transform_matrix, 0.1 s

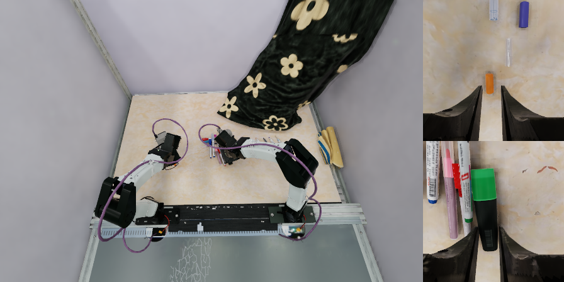R 280 -35 17, 43 14 -89, 32 -95 1, 28. L 271 251 46, 53 20 -82, 44 -90 7, 25. Camera -159 27 963, 50 2 -87, -1 -100 -3
right matrix: 0.846 0.318 0.427 0.280 0.286 -0.948 0.138 -0.035 0.449 0.005 -0.894 0.017; gripper: 0.028
left matrix: 0.727 0.435 0.532 0.271 0.394 -0.898 0.197 0.251 0.563 0.067 -0.824 0.046; gripper: 0.025

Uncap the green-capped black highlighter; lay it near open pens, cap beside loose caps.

right matrix: 0.849 0.318 0.421 0.280 0.290 -0.948 0.132 -0.035 0.441 0.010 -0.897 0.035; gripper: 0.000
left matrix: 0.689 0.433 0.581 0.290 0.503 -0.863 0.047 0.223 0.521 0.259 -0.813 0.108; gripper: 0.066
